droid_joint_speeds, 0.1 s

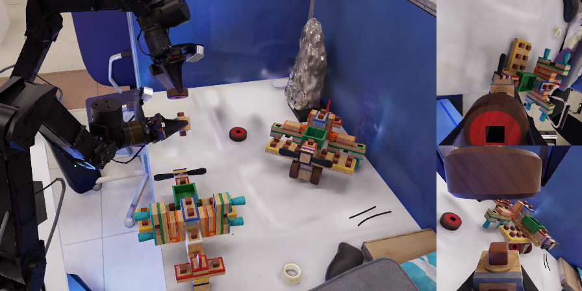R joints 45 103 43 56 42 -36, 396 -55 166, 99 8 -10, 12 -76 63, 31. L joints -26 123 130 -69 26 -44, 405 -2 227, 11 -62 -78, 12 -77 63, 51. Camera 161 -819 740, 31 71 -63, 92 -40 0

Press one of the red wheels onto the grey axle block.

[0.00, 0.00, 0.00, 0.00, 0.00, 0.00, 1.00, -0.05, -0.05, -0.25, 0.24, 0.00, -0.04, 0.88]
